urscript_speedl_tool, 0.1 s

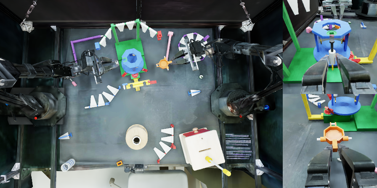R 167 772 229, -90 38 -22, -24 1 97, 8. L -103 746 211, 96 16 23, 24 0 -97, 11. Camera 857, 2 100 9, 100 -2 0

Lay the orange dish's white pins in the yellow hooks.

speedl(in_tool([0.029, 0.029, 0.043, -0.03, 0.03, -0.02]), a=5) # right
rq_move(255) # right
speedl(in_tool([0.000, 0.000, 0.000, 0.00, 0.00, 0.00]), a=5) # left
rq_move(255) # left
